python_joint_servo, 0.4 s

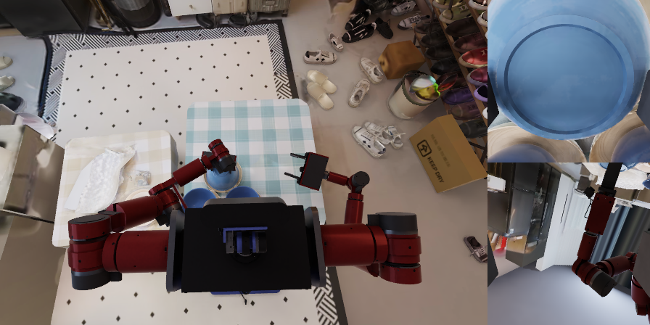R joints 106 -102 105 84 69 -82 -97, 358 -210 229, 37 92 -9, -91 34 -25, 77. L joints -114 -115 147 -59 -8 93 -50, 390 101 108, 0 0 -100, -18 -98 0, 78. Camera -37 6 1328, 35 -1 -94, -3 -100 0
right.servo_j([1.843, -1.777, 1.834, 1.470, 1.198, -1.436, -1.699])
right.gripper.move(0.077)
left.servo_j([-1.990, -2.000, 2.561, -1.035, -0.139, 1.615, -0.876])
left.gripper.move(0.078)

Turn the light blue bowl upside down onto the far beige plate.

right.gripper.move(0.078)
left.servo_j([-2.024, -2.006, 2.552, -1.175, -0.164, 1.776, -0.895])
